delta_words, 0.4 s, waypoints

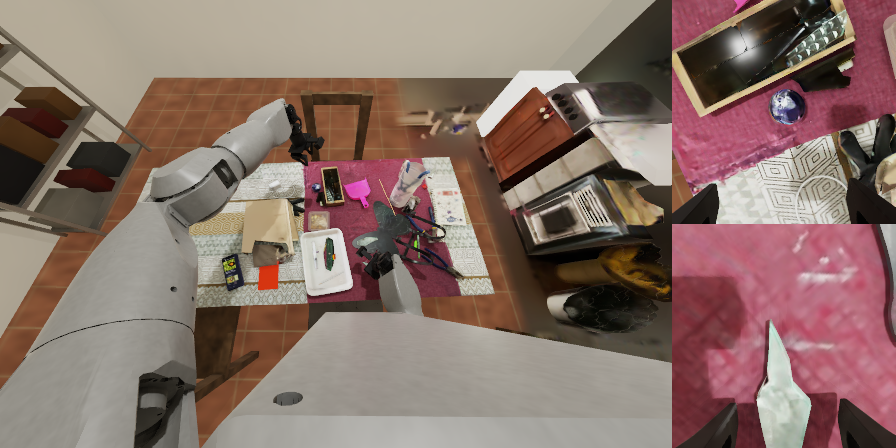R 163 887 146, -13 99 11, 64 0 77, 51. L -127 665 586, 26 96 -7, -30 1 -95, 65. Base. Head 0 68. Camera 904, 0 93 38, 100 0 0

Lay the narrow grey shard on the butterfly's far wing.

R down 4 tipaway 0 close 5 L right 0 tipaway 0 open 1 B500500500
